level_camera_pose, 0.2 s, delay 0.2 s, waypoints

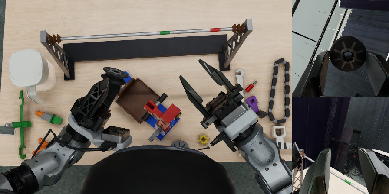R 77 508 134, -65 -31 69, 75 -20 63, 33. L -58 554 134, 54 -49 69, 31 87 37, 45. Camera 821, 0 98 18, 100 0 0
R519627283435469569575480563033 L485638283554451569531587537045

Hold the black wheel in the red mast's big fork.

R519627283434469569575479563033 L490632285571459557508586551000
